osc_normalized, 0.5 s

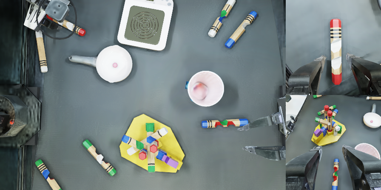R -47 -196 259, -14 84 -53, 98 17 1, 35. L 306 300 36, -15 -31 -94, -89 46 -1, 37. Camera 7 -5 863, 7 6 -100, 0 -100 -6

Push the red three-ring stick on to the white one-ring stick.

[0.000, 0.000, 0.000, 0.000, 0.000, 0.000, -0.15, 0.006, -0.019, -0.062, 0.000, 0.000, 0.000, -0.20]
